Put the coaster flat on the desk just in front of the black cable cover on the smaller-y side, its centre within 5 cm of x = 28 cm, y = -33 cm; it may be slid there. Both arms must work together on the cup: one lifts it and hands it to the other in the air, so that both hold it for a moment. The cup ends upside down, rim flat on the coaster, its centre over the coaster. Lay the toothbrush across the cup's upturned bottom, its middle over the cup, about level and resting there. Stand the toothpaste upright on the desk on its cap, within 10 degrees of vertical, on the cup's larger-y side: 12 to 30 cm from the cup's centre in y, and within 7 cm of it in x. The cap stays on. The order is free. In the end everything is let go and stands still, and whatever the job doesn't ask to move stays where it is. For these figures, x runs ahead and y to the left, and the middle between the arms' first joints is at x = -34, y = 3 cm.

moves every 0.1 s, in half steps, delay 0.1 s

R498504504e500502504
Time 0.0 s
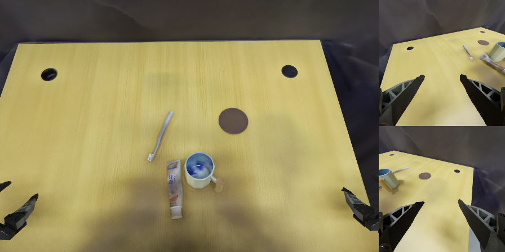C564 R604663288470557576592497539082e570648184 L402662286529558576592503462083e436647183

R489514520500498506500e499508514
R478530541499496512500e501518532
R463544562499494516500e500526548
R444552581499492518500e499530562
R423558597497488520500e498532576
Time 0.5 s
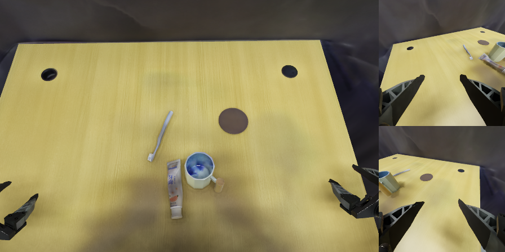C564 R598670297463556574591505541082e570651192 L402662286529558576592503462083e436647183

R403560610495482520500e500530590
R382558619493476518500e501526602
R366554622491472512500e499520610
R354548619490468506500e499512616
R351542609490466498500e498502618
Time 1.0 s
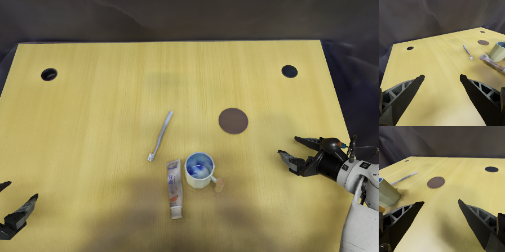C564 R570686325443554561580520556082e570657215 L402662286529558576592503462083e436647183

R355536597489466487500e499492616
R368532584489466481500e499484614
R386528573491466476500e499476610
R411528560491468470500e499470602
R437524553496472466500e500466590
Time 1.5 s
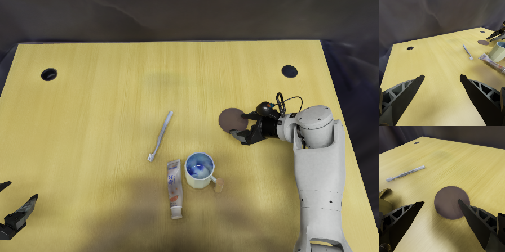C564 R538696346438569537563516576082e569654242 L402662286529558576592503462083e436647183

R462520546498478466500e500464578
R480516537498484466500e499466564
R495512532499488470500e500470552
R503506526501490478500e500476538
R507504516501494486500e501484524
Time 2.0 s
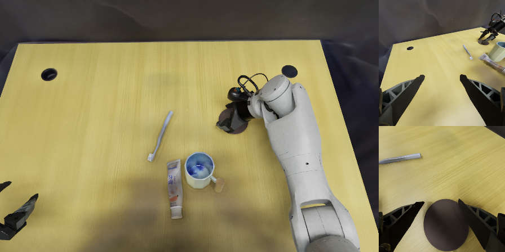C564 R530701355454585526553502585082e569647258 L402662286529558576592503462083e436647183

R504500508e502492510
hold
hold
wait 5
R502504500
R502506500
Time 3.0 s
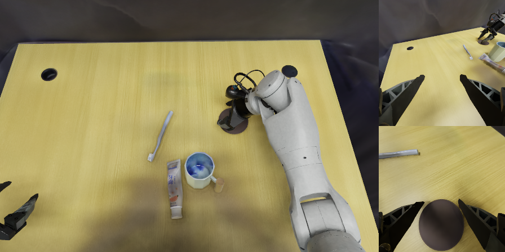C564 R531701357457587526551500586082e569645261 L402662286529558576592503462083e436647183

R500508500
R500508500
R498508500
R496508500
R496508500500502502500
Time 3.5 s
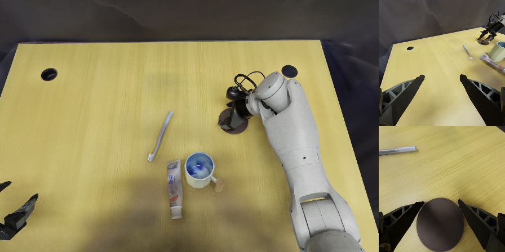C564 R532703357458587526551499586082e569645261 L402662286529558576592503462083e436647183

R498506500e508496502
R498510498e510496502
R504510498
hold
hold
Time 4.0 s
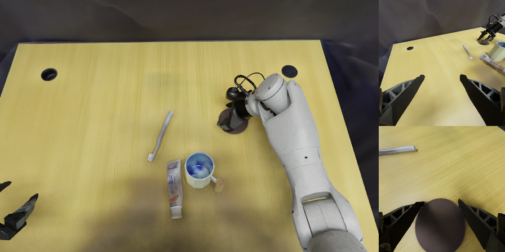C564 R531704357457586526552500585082e570645261 L402662286529558576592503462083e436647183

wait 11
R500500498
R500498498
R512498497
R524498495
R530500493
R530500493
R530500493
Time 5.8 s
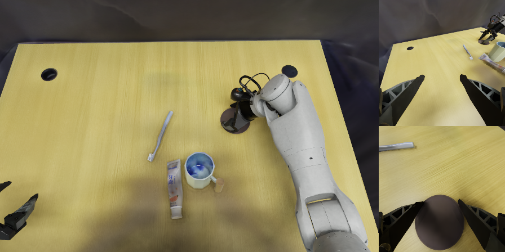C564 R536704357457586526552500586082e573644260 L402662286529558576592503462083e436647183

R530500493
R530498493
R530500495e526492497
R530500497e526490499
R532500499
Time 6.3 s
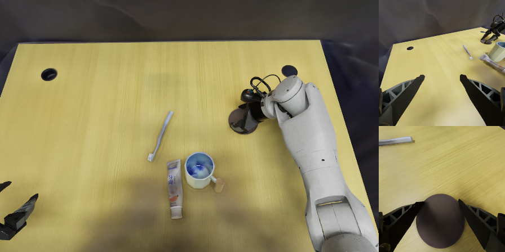C564 R543704355457586526552500585082e577644259 L402662286529558576592503462083e436647183

R532498499
R534498500
R524498499
R524500499
R526498499
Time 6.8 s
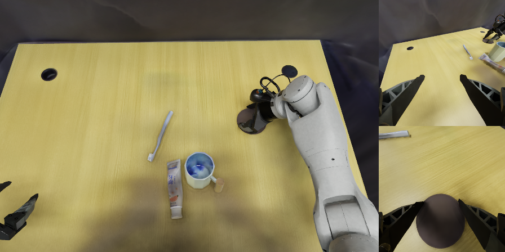C564 R549704355457586526552500586082e581642259 L402662286529558576592503462083e436647183

R534498500
R534498500
R532498499e522486501
R532498499e524484503
R524498501
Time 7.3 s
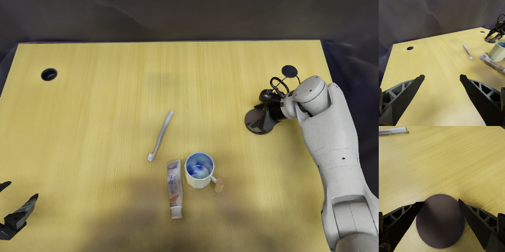C564 R556704355457586526552500585082e584640259 L402662286529558576592503462083e436647183

R522498501
R526498501
R532498499
R532498499
R532498499
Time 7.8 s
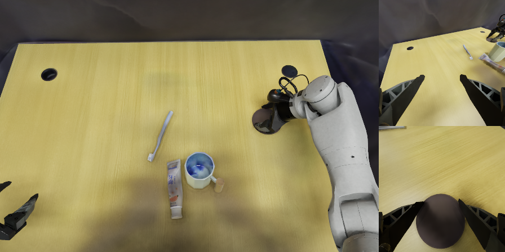C564 R563704355457586526552500586082e587638259 L402662286529558576592503462083e436647183

R534498500
R524498499
R524498499
R526498499
R534498500e518482505
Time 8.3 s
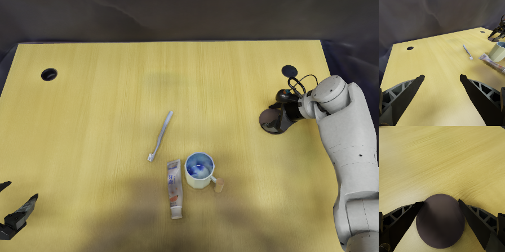C564 R569704355457586526552500586082e589637260 L402662286529558576592503462083e436647183

R532498499e520482505
R532498499
R522498501
R510486500
R502474500
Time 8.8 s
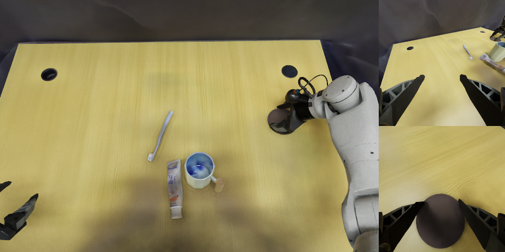C564 R576704355457587526552500585082e592634260 L402662286529558576592503462083e436647183

R496466502
R494466500
R494466500
R494466502
R494466502e520484499
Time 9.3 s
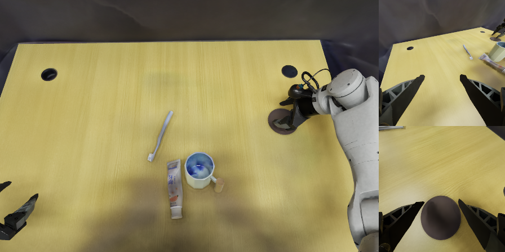C564 R575698355458587526552500585082e594633259 L402662286529558576592503462083e436647183

R494474502e518482499
R500488502
R496494502
R496492504
R496492504
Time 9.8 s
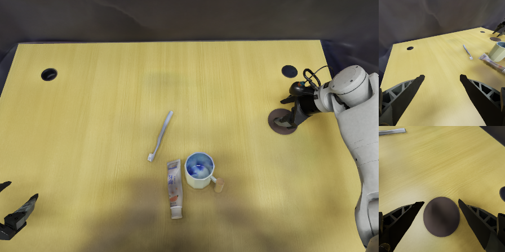C564 R575695354457587526552500585082e596631259 L402662286529558576592503462083e436647183

R496494502
R496496502
hold
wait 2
R490502504502500502500e496504500
R461508510508500506500e486520491
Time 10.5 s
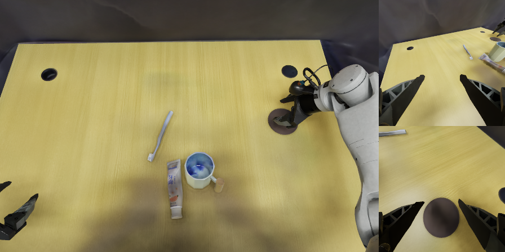C564 R575694355457586526552500585082e596632258 L402662286529558576592503462083e436647183

R423518516517502515500e473542479
R393522517523508521500e460562462
R387520513527516527500e448574446
R397510509529524531500e437578429
R430506501528536533500e432578411
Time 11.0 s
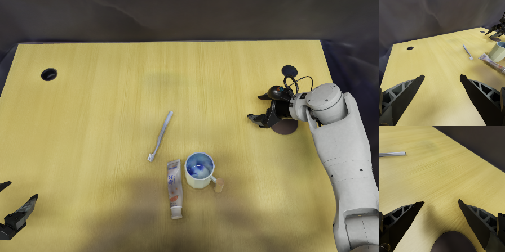C564 R554696361448571547560493579082e587643250 L402662286529558576592503462083e436647183

R474502491526550533500e427570394
R529508473521560529500e425558382
R576514456515566523500e426542378
R613520437509568516500e429526381
R628526418506564510500e437512391
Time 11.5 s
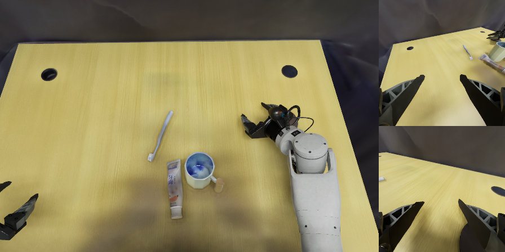C564 R558697357467547582592498539082e569658225 L402662286529558576592503462083e436647183

R626528412502558504500e446502405
R602524421498544502500e459496428
R563514447498526500500e474496457
R527506475498510498500e489498481
R506502492
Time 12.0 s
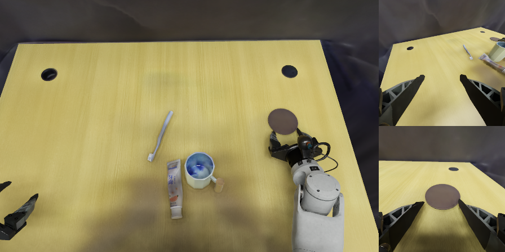C564 R582701340499545589600500502082e558658207 L402662286529558576592503462083e436647183

hold
R500504498
R500502498
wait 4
R500504498
R500506498
R500510498
R500512500
R500510500
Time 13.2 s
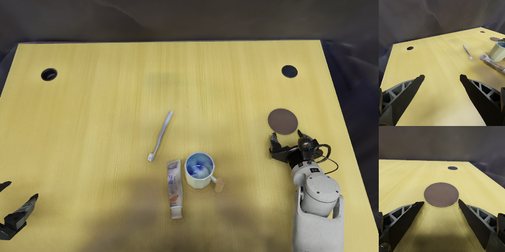C564 R582703340499546589600500502082e558658207 L402662286529558576592503462083e436647183

R500508500
R500506502
R500508502
R500508502
R500506502
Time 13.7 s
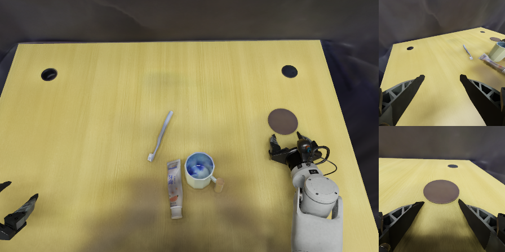C564 R583704340499546589600500502082e558658207 L402662286529558576592503462083e436647183

R500506500
R500504500
R500504500
R500506500
R500504500
R500504498
R500504498
R500504498
R500504498
R500504498
R500504498
R500504498
R500504498
R500502498
R500498498
R502498510500502502500
R503498522500506500500
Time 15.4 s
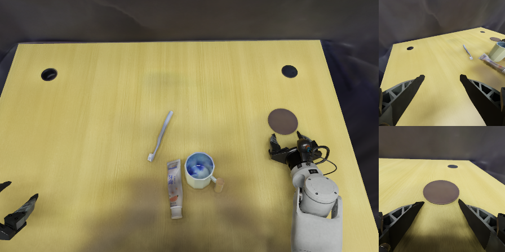C564 R583704340499546589600500501082e558658208 L402662286529558576592503462083e436647183

R503498532500510500500
R501498532500510500500
R503500532502508500500
R503500530502508500500
R501498520500506500500
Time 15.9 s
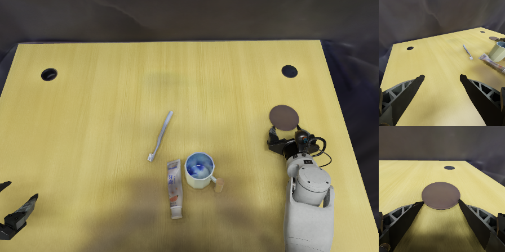C564 R584704347506545589600500493082e555659214 L402662286529558576592503462083e436647183

R501498520500508500500
R503498526500512500500
R503500530500512502500
R503498530500512502500
R505498526500510500500
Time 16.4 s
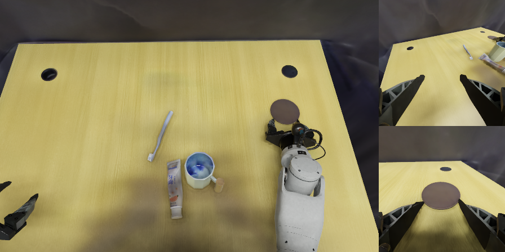C564 R585704353514546588599500484082e552660220 L402662286529558576592503462083e436647183

R503498526500510500500
R505498528502512500500
R503498532502514500500
R505498530500512500500
R505498526500510502500
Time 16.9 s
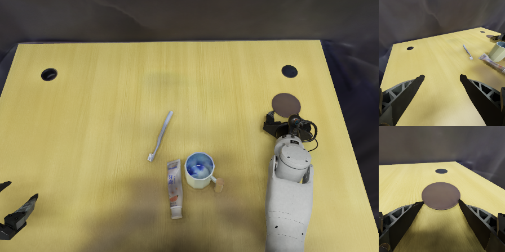C564 R586704360524545586596500473083e548659228 L402662286529558576592503462083e436647183

R505498520500508500500
R503498516502508500500
R502486508
R500476502
R502464500
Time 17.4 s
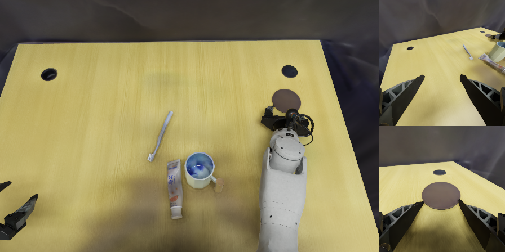C564 R586703363529546584595500467082e546659232 L402662286529558576592503462083e436647183

R502458500
R502458500
R500458500
R500460500
R500472502
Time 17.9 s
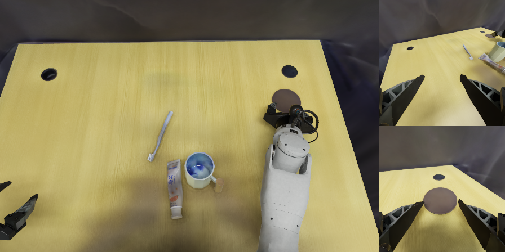C564 R587697362529546584594500467082e545659231 L402662286529558576592503462083e436647183

R502484504
R500490502
R500490502
R500490504
R500490504
R500492502
R500492502
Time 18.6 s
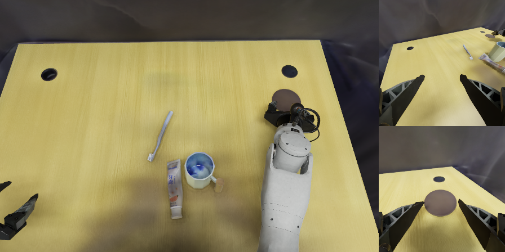C564 R587695362529546584595500467082e545659231 L402662286529558576592503462083e436647183

hold
hold
hold
L508496508502504500500e496500504
L527488527504512500500e483502513
L556474555508526502500e465504528
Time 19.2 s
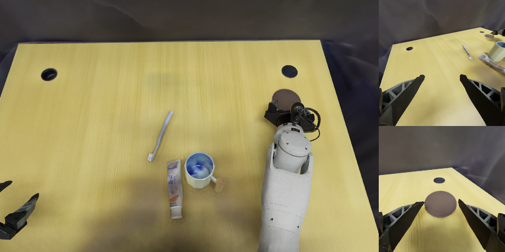C564 R587694363529545584595500467082e545659231 L403662287531557576592504460083e435647184

L585462574510538502500e446504544
L612452583512548505500e433502557
L630448578512556509500e423496568
L643448563509562512500e416486576
L644456541505564516500e414476582
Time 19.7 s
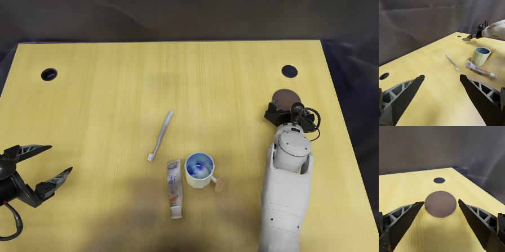C564 R587694363529545584595500467082e545659231 L429653304556553564570511429083e421646196

L637470516501564520500e414464582
L622486494497562522500e418452578
L601502475495558526500e422442574
L576516461491550530500e431434565
L550526452489544530500e439430557
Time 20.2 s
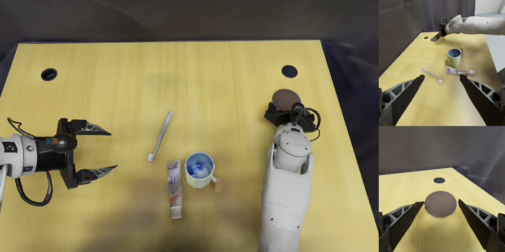C564 R587694363529545584595500467082e545659231 L459649304570566527522516404083e402636214

L524530449487536527500e448430546
L506530452487528525500e458434536
L494528460487522523500e469444529
L489520469489516518500e477456521
L491510484494508510500e487472511
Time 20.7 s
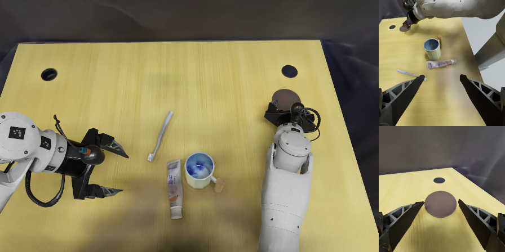C564 R587694363529545584595500467082e545659231 L464657292558581501493506400083e391621223

L494504494e494488504
hold
hold
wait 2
L502500500e500500502
L512502503500502498500e504508506
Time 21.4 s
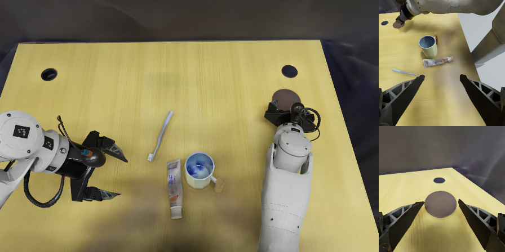C564 R587694363529545584595500467082e545659231 L463658291556583498491504401083e390619225

L528502507500504494500e509518514
L543504512500506490500e517526525
L557502515501508488500e522532533
L573500515503512486500e528536543
L587498516503516484500e533536556
